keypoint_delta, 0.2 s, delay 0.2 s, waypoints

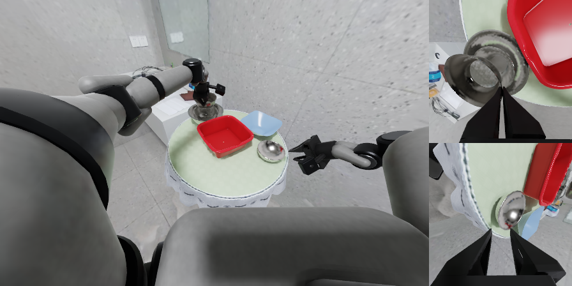R 317 395 323, -40 77 49, -50 -63 59, 35. L -57 331 612, 3 95 30, -9 30 -95, 4. Base. Camera 482, 0 71 70, 100 0 0

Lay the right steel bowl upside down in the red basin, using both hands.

R498502498502503497498497503 L500502499500499502500501494 B500500500
